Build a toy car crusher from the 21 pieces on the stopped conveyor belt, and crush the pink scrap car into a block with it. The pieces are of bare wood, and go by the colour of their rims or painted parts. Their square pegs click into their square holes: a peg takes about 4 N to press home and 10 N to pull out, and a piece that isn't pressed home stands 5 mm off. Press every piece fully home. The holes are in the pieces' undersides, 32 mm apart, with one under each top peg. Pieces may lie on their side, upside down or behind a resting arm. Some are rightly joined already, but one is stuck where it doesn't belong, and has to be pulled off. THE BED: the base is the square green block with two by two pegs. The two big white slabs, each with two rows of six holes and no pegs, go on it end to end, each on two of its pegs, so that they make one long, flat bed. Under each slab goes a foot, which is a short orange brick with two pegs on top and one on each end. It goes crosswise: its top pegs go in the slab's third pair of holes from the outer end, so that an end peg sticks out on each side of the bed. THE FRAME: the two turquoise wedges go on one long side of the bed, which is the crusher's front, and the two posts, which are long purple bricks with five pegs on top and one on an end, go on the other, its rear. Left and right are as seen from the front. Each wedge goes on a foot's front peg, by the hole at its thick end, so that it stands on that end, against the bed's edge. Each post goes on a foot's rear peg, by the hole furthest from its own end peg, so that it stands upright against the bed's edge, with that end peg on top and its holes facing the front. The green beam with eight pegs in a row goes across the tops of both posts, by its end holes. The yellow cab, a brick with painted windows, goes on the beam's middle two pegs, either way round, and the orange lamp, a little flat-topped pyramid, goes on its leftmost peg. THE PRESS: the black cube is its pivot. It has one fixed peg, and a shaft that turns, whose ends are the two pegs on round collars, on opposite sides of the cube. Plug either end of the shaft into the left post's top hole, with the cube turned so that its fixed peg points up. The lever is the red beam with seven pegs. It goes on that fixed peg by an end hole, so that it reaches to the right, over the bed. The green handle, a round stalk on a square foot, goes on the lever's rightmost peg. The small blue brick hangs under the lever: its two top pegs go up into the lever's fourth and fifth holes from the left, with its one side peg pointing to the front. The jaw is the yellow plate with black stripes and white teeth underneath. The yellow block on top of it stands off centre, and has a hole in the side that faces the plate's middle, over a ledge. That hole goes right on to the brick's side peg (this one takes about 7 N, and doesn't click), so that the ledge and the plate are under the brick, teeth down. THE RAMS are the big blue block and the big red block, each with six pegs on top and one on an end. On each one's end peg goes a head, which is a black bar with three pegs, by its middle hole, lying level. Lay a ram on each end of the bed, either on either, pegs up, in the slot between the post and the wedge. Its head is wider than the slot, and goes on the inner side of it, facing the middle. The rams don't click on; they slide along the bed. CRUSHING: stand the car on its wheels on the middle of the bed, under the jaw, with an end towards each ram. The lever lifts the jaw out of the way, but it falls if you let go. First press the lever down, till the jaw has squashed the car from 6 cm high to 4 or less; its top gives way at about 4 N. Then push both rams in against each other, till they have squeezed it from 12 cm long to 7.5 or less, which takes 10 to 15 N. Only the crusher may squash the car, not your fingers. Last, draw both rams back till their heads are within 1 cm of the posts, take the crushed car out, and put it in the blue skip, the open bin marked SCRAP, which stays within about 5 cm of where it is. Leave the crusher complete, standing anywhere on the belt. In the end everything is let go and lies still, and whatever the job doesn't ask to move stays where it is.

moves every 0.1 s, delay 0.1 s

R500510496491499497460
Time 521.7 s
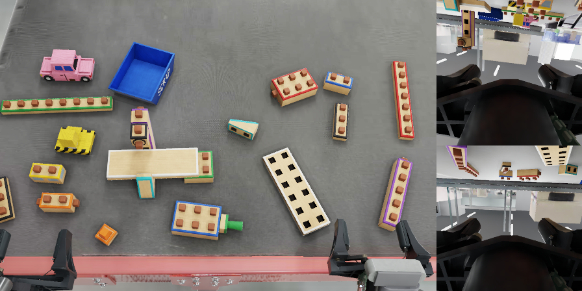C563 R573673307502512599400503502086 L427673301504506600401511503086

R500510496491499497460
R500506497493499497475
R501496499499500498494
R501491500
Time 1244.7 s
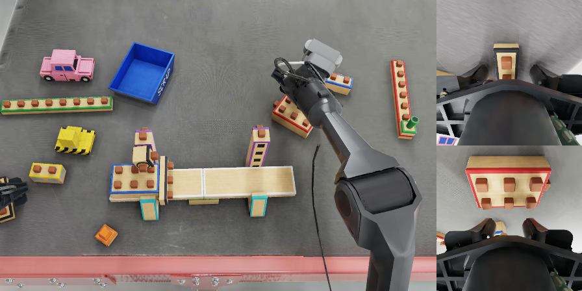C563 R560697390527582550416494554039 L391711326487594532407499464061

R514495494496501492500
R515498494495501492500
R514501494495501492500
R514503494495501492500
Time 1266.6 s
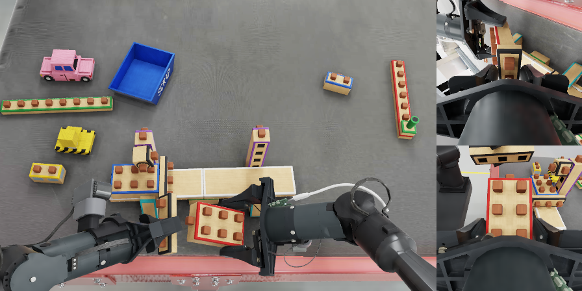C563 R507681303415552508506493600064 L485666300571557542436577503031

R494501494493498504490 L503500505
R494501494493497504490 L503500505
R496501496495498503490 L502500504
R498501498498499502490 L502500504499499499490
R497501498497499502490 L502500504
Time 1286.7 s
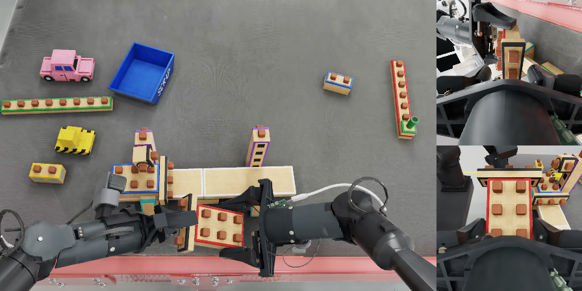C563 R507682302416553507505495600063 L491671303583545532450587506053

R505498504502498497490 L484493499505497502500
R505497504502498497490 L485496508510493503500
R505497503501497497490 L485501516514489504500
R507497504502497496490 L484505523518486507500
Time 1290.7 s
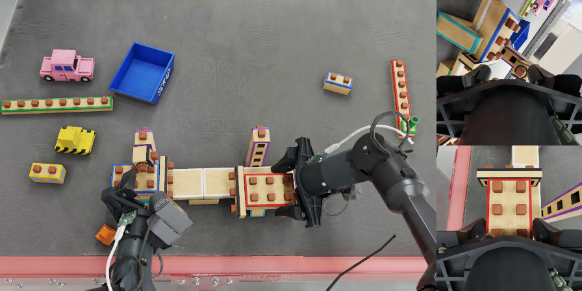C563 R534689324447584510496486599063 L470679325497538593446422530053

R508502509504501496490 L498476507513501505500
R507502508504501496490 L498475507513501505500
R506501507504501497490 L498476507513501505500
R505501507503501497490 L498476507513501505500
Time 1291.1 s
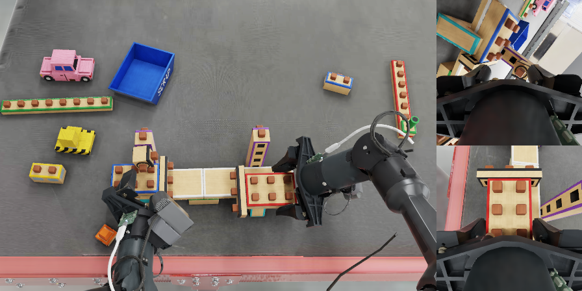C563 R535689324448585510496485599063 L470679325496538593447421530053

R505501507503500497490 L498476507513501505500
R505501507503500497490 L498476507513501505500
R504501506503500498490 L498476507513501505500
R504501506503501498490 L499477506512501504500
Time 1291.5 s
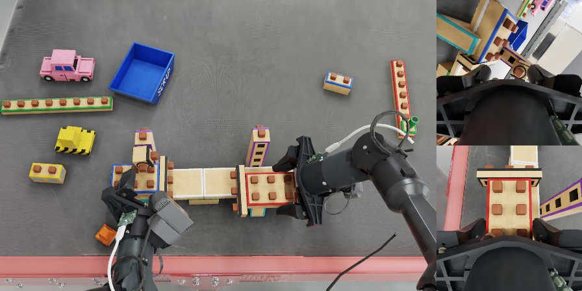C563 R535689324448585511496485599063 L470678325495536593447420528053

R504501506503500497490 L501482505510502504500
R504501506503500498490 L502487503507502503500
R504501506503501498490 L502489502506502502500
R504501506503500498490 L502490502506502502500
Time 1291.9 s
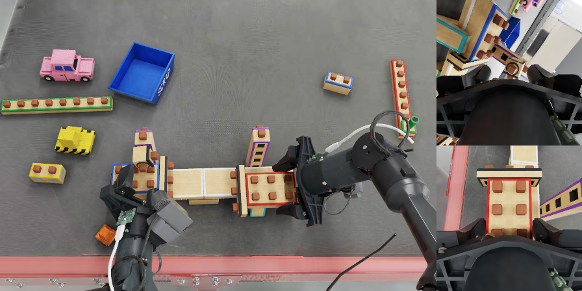C563 R535689324448585510496485599063 L470675326495531595449418524053

R504501506503500498490 L501490503505502502500
R504501506503500497490 L501491503505502502500
R504501506503501497490 L501491502505502502500
R504501506503501498490 L501491503505502502500
R505500506503501498490 L501491503505502502500
R504501506503500498490 L501491502505502502500
R504501506503500498490 L501491502505502502500
R504501506503500498490 L501491503505502502500
R504501506503500498490 L501491503505502502500
R505501508503500498490 L501491502505502502500
R505502510503500497490 L501491502505502502500
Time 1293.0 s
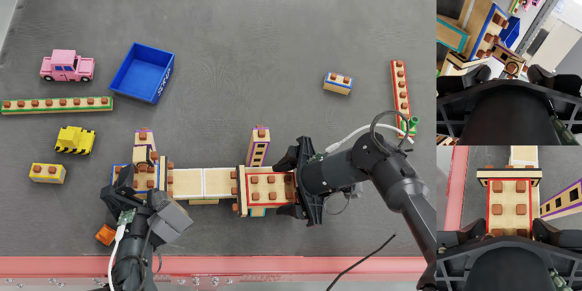C563 R535689325449585510496486599063 L470675326495531595449418524053

R506503514503501497490 L501491503505502502500
R507503517503501497490 L501491502505502502500
R507504517503501497490 L501491502505502502500
R507502514503501497490 L501491503505502502500
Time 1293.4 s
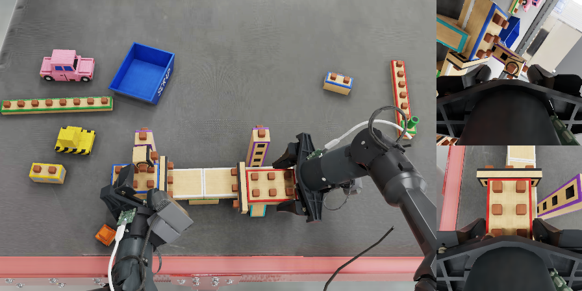C563 R536690328449586510496486599063 L470675326495531595449418524053

R505502512503500497490 L501491503505502502500
R505501512503500497490 L501491502505502502500
R504501513503500498490 L501491502505502502500
R504501511504500498490 L501491502505502502500
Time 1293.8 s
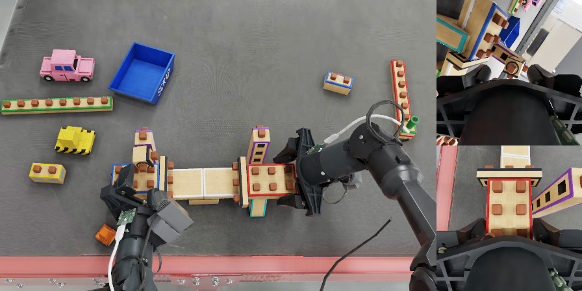C563 R536691330450586511496485599063 L470675326495531595449417524053

R504501511504500498490 L501491502505502502500
R504500511504500498490 L501491503505502502500
R503499510503500498490 L500492502504501501500
R503498508503500498490 L500495501503500501500
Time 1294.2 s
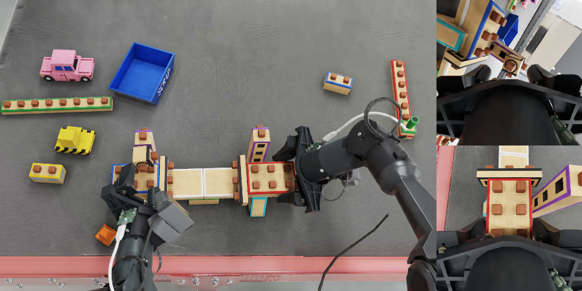C563 R536692332450586511496485599063 L470674326496529596450416523053

R503498506503500498490 L499496501
R503498505503501498490 L499496501
R504498505503501498490 L500497501
R503498504503500499490 L500497501
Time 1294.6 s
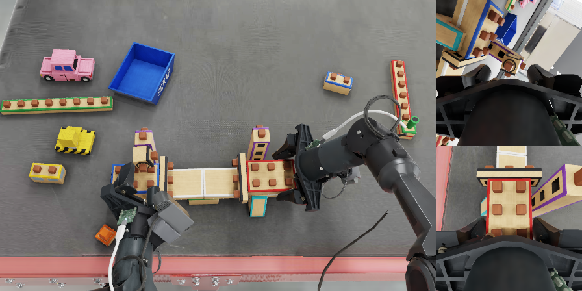C563 R536692333450586511496485599063 L470674326495528596450416522053

R502498504 L500497501
R503498504 L500497501
R502498503 L500497501
R502498503 L500497501
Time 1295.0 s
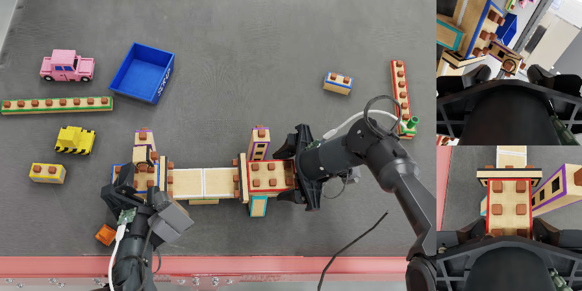C563 R537692333451586511495485599063 L470673326495528596451416522053

R502498503 L500498501
R502498503
R502498503
R502498503
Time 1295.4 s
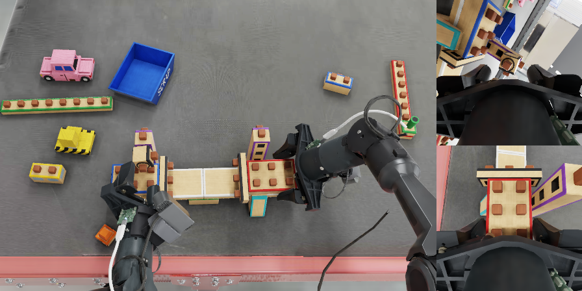C563 R537692333451586512495484599063 L470673327496527596451416521053

R501498502
R501498501
hold
R500498501
R500498501
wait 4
R499498501499500500490
R497497502498501501490
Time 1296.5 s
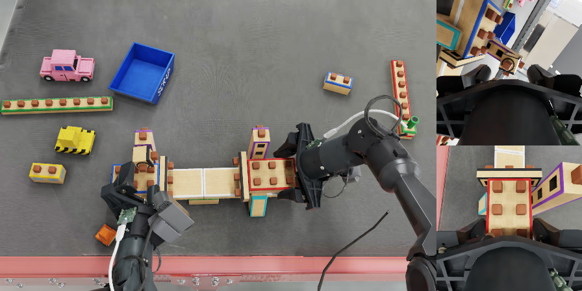C563 R537692334451586513496483598063 L470673327495527596451416521053

R498498504
R499501506499501501490
R500502507500502501490
R500502508
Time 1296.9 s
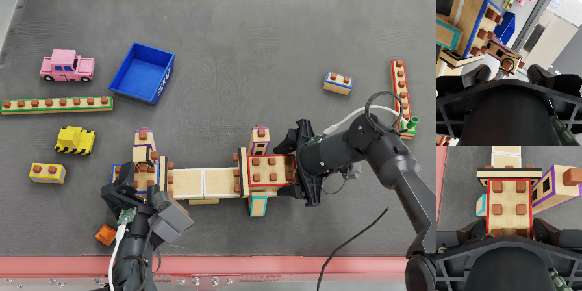C563 R537691335451586513496483598063 L470673327495527596451416521053

R500504506
R500507505
R501508504499502500490
R501510503
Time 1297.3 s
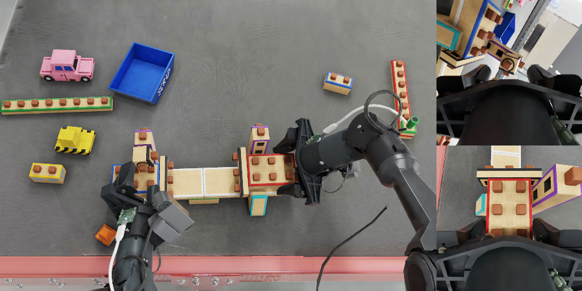C563 R537691336451586513496483598063 L470673327495527596451416521053

R501511502497501500490
R501511500495500499490
R501511498492501499490
R500510496490502500490
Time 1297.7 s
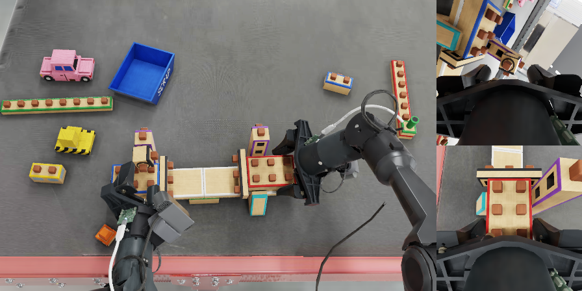C563 R537694336451587510495486599063 L470673327495527596451416521053

R500508495489500500490
R500508495490498499490
R500508495491499500490
R499508494492502500490
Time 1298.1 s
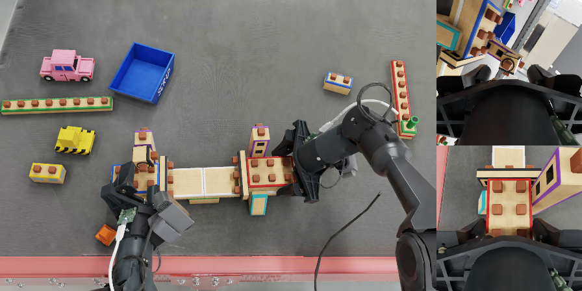C563 R537696336452588503495493600063 L470673327495527596451416521053

R499507494493501500490
R500507495494498500490
R500507495495499500490
R500507494496501500490
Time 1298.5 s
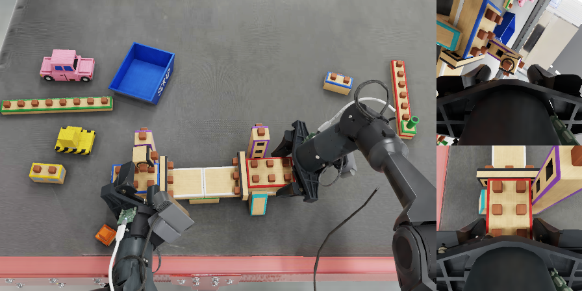C563 R537697336452588500495497600063 L470673327495527596451416521053

R500505494496501500490
R500504494497500500490
R498502494497500501490
R497501495497500501490
R498501495497500501490
R498501495497500501490
R498501495497500501490
R498501494497500501490
R498501494497500501490
R498501495497500501490
R498501495
R498501495
R498501495
R498501495
R498501495
R498501495
R498501495
